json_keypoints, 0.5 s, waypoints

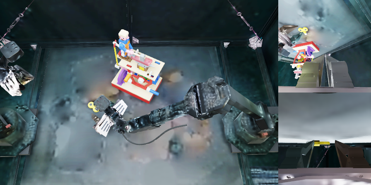R 87 137 13, 55 68 -49, -78 63 0, 47. L 120 337 227, 41 -51 -76, 76 65 -3, 0. Camera -313 -21 961, 45 -1 -89, -1 -100 1
{"right": {"points": [21.7, 55.7, 72.1, 113.4, 115.7, 12.9, 61.1, 157.9, 12.8]}, "left": {"points": [70.9, 397.9, 317.6, 127.7, 343.1, 226.6, 112.5, 330.2, 227.2]}}

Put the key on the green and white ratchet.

{"right": {"points": [21.8, 56.1, 71.9, 96.2, 130.3, 12.9, 78.9, 144.3, 12.8]}, "left": {"points": [70.9, 397.9, 317.5, 127.7, 343.2, 226.5, 112.5, 330.2, 227.0]}}
